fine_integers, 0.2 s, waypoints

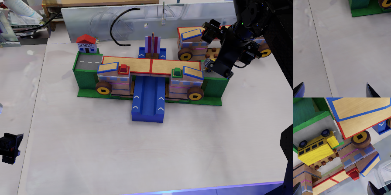R 505 -225 202, 44 10 -89, 39 87 29, 69. L 259 317 176, 69 -17 -71, -25 -97 -1, 69. Camera -2 0 710, 56 -2 -83, -2 -100 1
50486,-22500,20201,6355,26319,2922,6855,25898,31708,17558,28033,-3545,11587,6944

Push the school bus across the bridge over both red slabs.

50924,-23391,18607,2039,27616,-100,6958,25846,31515,17578,27951,-3612,11551,7038
